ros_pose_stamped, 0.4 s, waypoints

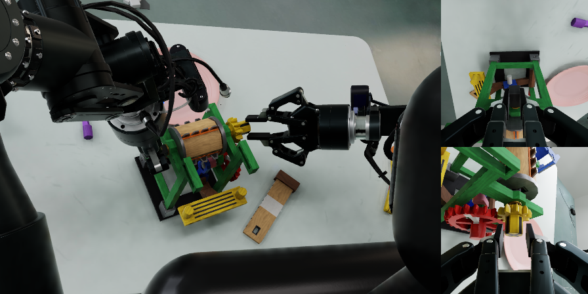R 381 -110 168, 29 81 -52, 68 21 70, 30. L 338 71 171, 7 -30 -95, 97 25 0, 16. Camera 3 203 857, 42 -30 -85, -15 -95 27
right_pose: {position: {x: 0.3815, y: -0.1099, z: 0.1683}, orientation: {x: -0.399, y: -0.774, z: -0.487, w: 0.067}}
right_gripper: {position: 0.0301}
left_pose: {position: {x: 0.3380, y: 0.0710, z: 0.1708}, orientation: {x: 0.606, y: 0.780, z: -0.098, w: 0.123}}
left_gripper: {position: 0.0163}

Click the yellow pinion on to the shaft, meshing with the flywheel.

right_pose: {position: {x: 0.3747, y: -0.1303, z: 0.1817}, orientation: {x: -0.399, y: -0.773, z: -0.488, w: 0.066}}
right_gripper: {position: 0.0297}
left_gripper: {position: 0.0000}
